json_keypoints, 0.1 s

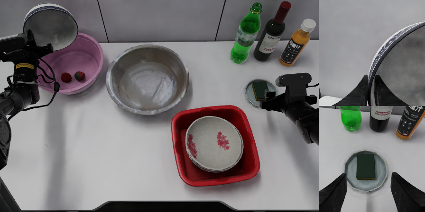R 417 -323 118, 76 2 -65, 8 -99 6, 57. L 565 416 198, 98 21 -8, 21 -98 4, 8. Camera 2 1 846, 45 3 -89, 2 -100 -2
{"right": {"points": [325.4, -325.5, 196.3, 413.6, -284.5, 116.2, 419.9, -360.8, 120.8]}, "left": {"points": [448.4, 391.2, 207.8, 568.3, 402.4, 198.7, 562.5, 429.4, 197.7]}}

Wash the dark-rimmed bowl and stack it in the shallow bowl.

{"right": {"points": [325.1, -325.5, 196.4, 413.3, -284.4, 116.3, 419.6, -360.8, 120.9]}, "left": {"points": [443.9, 390.0, 213.2, 562.3, 404.0, 230.1, 557.9, 423.3, 233.1]}}
